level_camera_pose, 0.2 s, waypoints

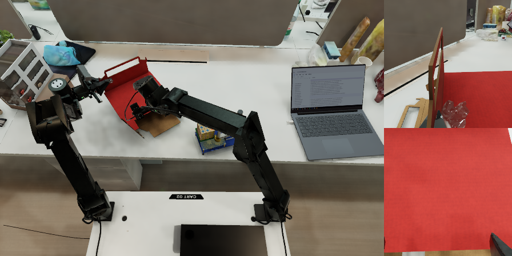R -157 711 552, -39 71 59, 83 0 56, 90. L -331 699 661, 81 0 59, 59 5 -81, 3. Camera 869, 1 85 53, 100 -2 0
R461678388461571559583500556090 L417675415581500559559505419003

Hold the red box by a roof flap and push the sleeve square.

R466678383460570559582499557090 L418675415582500558558504418000
